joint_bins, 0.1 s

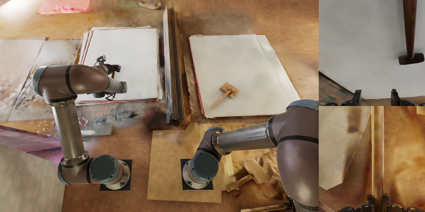R joints -32 -68 119 -133 -95 -37, -157 -676 70, 0 16 -99, 99 10 1, 18. L joints 91 -48 106 -199 -105 13, 752 299 159, 75 -25 -61, 31 95 -1, 46. Camera -133 -41 1069, 51 2 -86, -1 -100 -2

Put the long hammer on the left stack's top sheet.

128 126 127 132 128 128 0 128 128 128 128 128 128 133
